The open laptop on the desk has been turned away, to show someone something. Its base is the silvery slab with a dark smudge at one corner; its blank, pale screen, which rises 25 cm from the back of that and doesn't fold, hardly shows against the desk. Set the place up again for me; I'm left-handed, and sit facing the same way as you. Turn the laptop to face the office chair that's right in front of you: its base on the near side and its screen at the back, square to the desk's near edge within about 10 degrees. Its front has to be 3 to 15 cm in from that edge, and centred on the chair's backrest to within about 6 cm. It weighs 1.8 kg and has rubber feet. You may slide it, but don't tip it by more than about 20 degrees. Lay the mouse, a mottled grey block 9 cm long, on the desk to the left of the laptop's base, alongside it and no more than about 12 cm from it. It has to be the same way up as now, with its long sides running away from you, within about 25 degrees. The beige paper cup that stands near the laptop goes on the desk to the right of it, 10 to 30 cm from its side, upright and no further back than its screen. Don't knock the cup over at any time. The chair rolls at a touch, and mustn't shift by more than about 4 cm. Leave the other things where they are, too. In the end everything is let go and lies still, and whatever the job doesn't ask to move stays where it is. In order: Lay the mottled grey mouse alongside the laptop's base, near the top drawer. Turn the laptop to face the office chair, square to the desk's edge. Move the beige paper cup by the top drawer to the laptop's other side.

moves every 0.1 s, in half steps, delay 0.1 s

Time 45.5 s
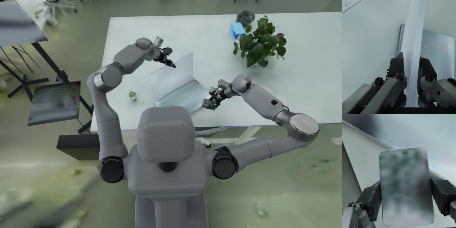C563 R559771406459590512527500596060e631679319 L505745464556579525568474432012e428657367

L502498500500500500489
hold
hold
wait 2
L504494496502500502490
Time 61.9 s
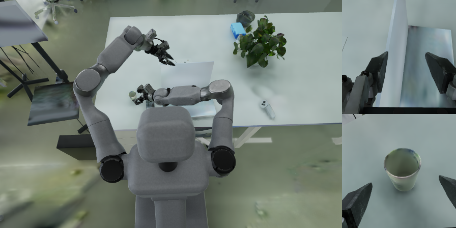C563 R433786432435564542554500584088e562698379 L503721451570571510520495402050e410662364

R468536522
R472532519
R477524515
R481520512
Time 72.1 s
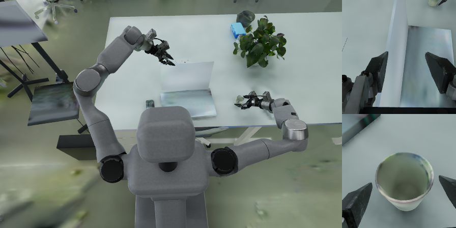C563 R618793428444564552568500573088e632693319 L503721451570571511520495402050e410662364

hold
R509480489
R520458480
R532436478
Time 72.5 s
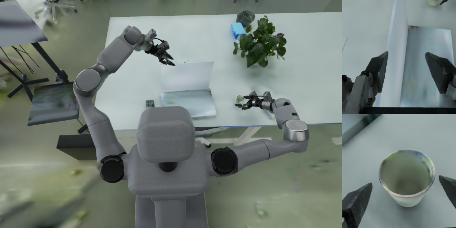C563 R620790425444565551568501574088e633693316 L503721451570571511520495402050e410662364

R534426478
R532422480
R530424481
R517450492
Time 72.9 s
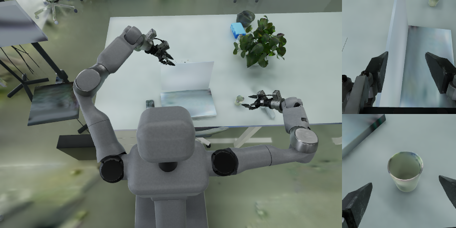C563 R627778419444565550568502574088e635692306 L503721451570571511520495402050e410662364

R504476504
R498494502
R498496502
hold
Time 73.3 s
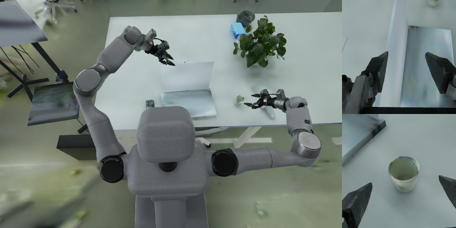C563 R627775419444564552568501573088e635692303 L503721451570571511520495402050e410662364

hold
hold
hold
hold
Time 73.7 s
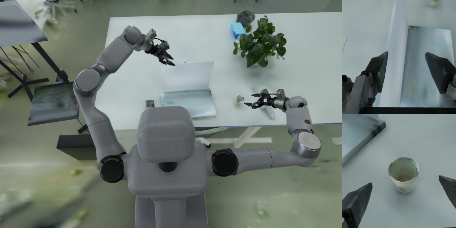C563 R627775419444564552568501573088e635692303 L503721451570571511520495402050e410662364

hold
hold
hold
hold
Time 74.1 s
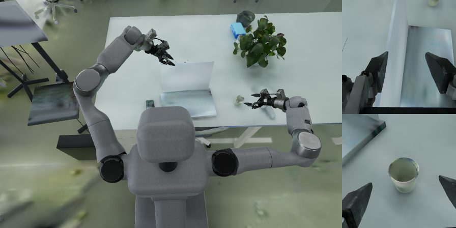C563 R627775419444564552568501573088e635692303 L503721451570571511520495402050e410662364

hold
hold
hold
hold
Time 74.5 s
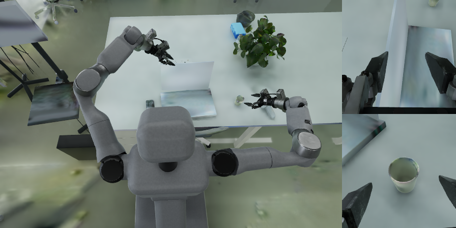C563 R627775419444564552568501573088e635692303 L503721451570571511520495402050e410662364

hold
hold
hold
hold
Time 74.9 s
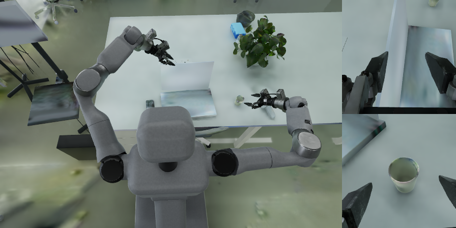C563 R627775419444564552568501573088e635692303 L503721451570571511520495402050e410662364

done
